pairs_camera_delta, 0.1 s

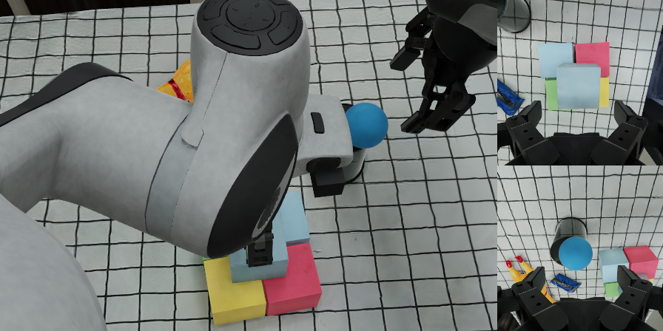R 191 -86 747, -36 44 82, 4 89 -46, 85. L 2 56 684, 0 46 89, 13 88 -46, 85. Camera 839, 0 -46 -89

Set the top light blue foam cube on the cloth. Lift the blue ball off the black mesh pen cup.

R: position x=-3 y=-3 z=+9 rotation rx=+0.0 ry=-0.8 rz=-0.2 | L: position x=+8 y=+0 z=+9 rotation rx=-0.1 ry=-0.4 rz=-0.1
